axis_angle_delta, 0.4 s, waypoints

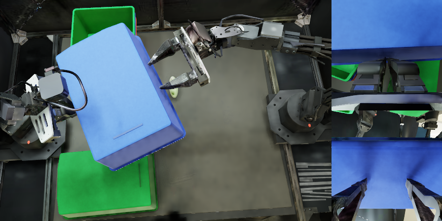R 29 19 396, -35 93 -14, -93 -36 -3, 63. L -46 225 375, 18 -59 -79, -95 -31 1, 0. Camera -285 9 1061, 31 -1 -95, -6 -100 -1

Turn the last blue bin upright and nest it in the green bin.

right position: 2.4 -1.2 0.3; rotation: -0.24 0.51 -0.83 3.6; gripper: 6.3
left position: 6.2 -4.0 3.0; rotation: -0.77 -0.37 -0.53 7.1
